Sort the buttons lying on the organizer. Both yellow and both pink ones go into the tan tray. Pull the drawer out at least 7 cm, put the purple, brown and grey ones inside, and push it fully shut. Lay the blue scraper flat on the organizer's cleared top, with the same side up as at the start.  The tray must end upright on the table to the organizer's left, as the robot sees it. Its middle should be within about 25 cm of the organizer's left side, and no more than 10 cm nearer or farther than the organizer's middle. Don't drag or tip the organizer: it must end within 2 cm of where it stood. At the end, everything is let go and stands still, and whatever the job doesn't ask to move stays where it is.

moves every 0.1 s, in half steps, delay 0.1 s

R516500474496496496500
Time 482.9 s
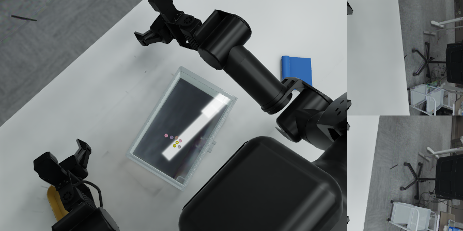C582 R479722356433558546559503581107e578687275 L419725259454561565582501558107e498689160

R532500451493490490500
R542502438490488488492
R543502436490488488492e553496508
R541500435490488488493e553494511
R534502461494490489500
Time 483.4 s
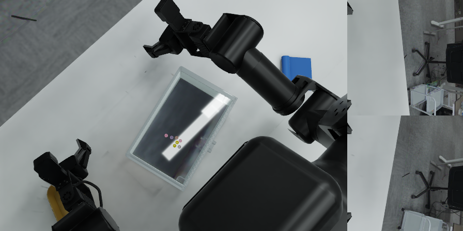C582 R486721343434566536552506585100e586687274 L419725259454561565582501558107e498689160

R528502458494492489500
R535502445492490488500
R540500436490490488500
R530502456494494492500
R528500458494494492490e526494502
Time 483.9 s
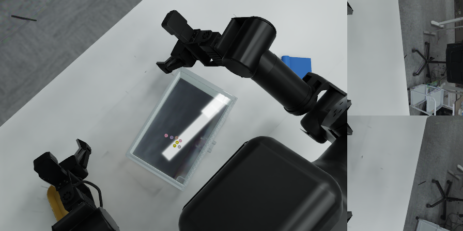C582 R495722331439575526546507589099e593686274 L419725259454561565582501558107e498689160

R538502445492492488490e526494502
R545500443492492485492
R530500459494496492500
R528498458494496492500
R538502445492496488500
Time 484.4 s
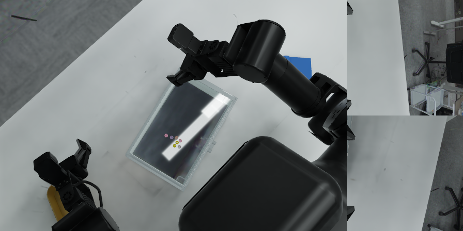C582 R502722319445582518542509591089e598685274 L419725259454561565582501558107e498689160

R543500442491496486500
R538502465494498489500e538478535
R542504460492498488490e535480527
R543504450492498485490
R546506445492498485492
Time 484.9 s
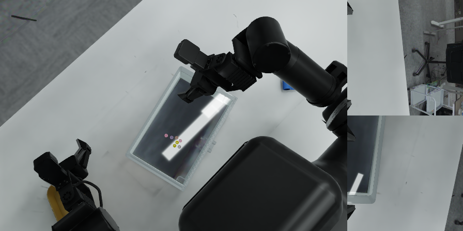C582 R511721305453588510540511591084e605682279 L419725259454561565582501558107e498689160

R531504461493500490500e526486510
R532506456493500490500e532482513
R541506448491500486500
R543506433490500485500
R530506456494500489500e536472526
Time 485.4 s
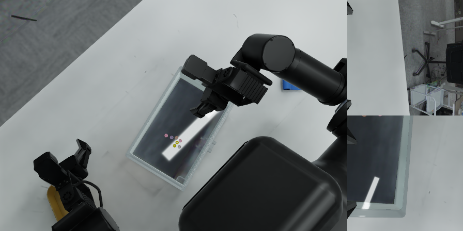C582 R520721293462592504541513590079e611678281 L419725259454561565582501558107e498689160

R531504452493500490490e542464531
R542502446492502488490
R546504433490502485493
R531504452493500490500e526472519
R531502452493502490491e528468523
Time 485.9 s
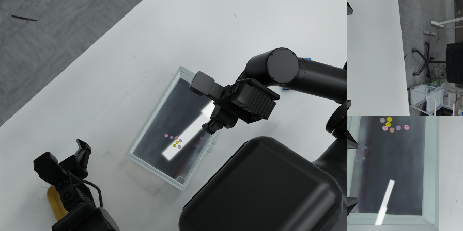C582 R528722281471596498545515588070e619673283 L419725259454561565582501558107e498689160

R538500450492502488491
R536502443491502489494
R530502456491502492500
R520500470494502495500e515474522
R516500477497502494500e511470532
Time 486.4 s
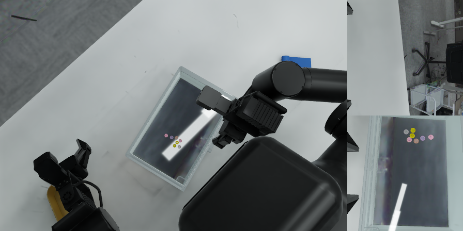C582 R535722270479597492549517586062e624668285 L419725259454561565582501558107e498689160

R516500480498500496500
R513500480497500497500
R511500483497500497500
R511500485497500497500e505482521
R509500484497502497500e504478525
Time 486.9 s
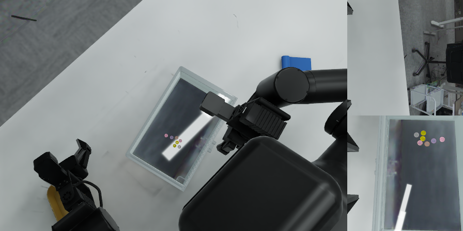C582 R538722265481598490550518585062e626665288 L419725259454561565582501558107e498689160

R511500488
R509500487497500497500
R507500490
R503500497e499494510
Re499494510
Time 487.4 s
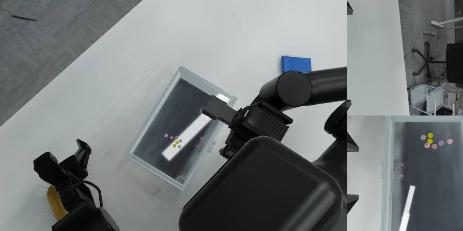C582 R540722263483598489551519584062e627662291 L419725259454561565582501558107e498689160

hold
hold
hold
R491520497
R483540495
R477558492
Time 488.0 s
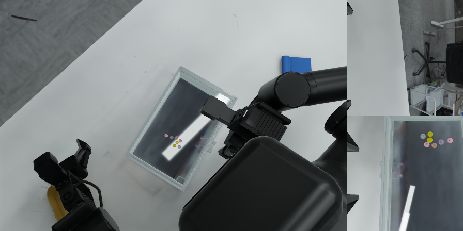C582 R539725263483598489551518584062e626663291 L419725259454561565582501558107e498689160

R473564491
R481544494e477518498
R487534496e483510503
R487538502
R489538498
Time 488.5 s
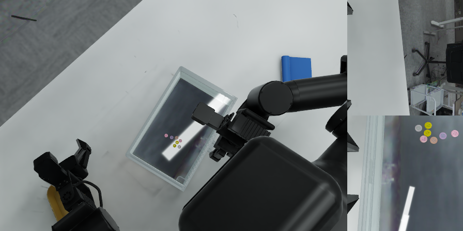C582 R534737261483598489551519584062e621669288 L419725259454561565582501558107e498689160

R490532496
R491532497
R491532497
R496518499500500500467
R500506500500500500467
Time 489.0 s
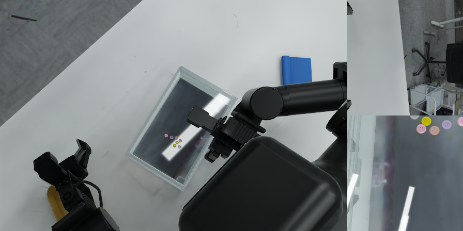C582 R531744261483598488551519584057e618672286 L419725259454561565582501558107e498689160

R501502501501500499477
R501502501501500499489
R501502501500500500489
R501502501500500500489
R517504491
